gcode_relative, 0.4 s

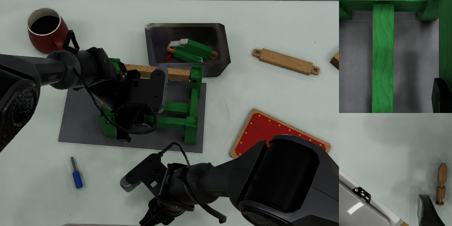R 183 29 21, 9 7 -99, 68 -74 0, 27. L 339 77 91, -4 -42 -90, -100 8 1, 14. Camera -23 23 955, 40 1 -92, 2 -100 0

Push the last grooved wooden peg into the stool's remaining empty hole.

T1 G91 G1 X0.5 Y0.3 Z-4.7 A0.0 B0.0 C0.0 S21.9
T2 G91 G1 X0.0 Y0.0 Z0.0 A0.0 B0.0 C0.0 S0.0
